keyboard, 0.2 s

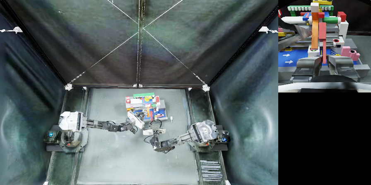R 125 1102 313, -8 37 93, 100 0 8, 5. L 79 1068 357, 76 34 56, 65 -31 -70, 0. Camera 1219, 3 90 43, 100 -3 0

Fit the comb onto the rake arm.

R> a2 f1 x5
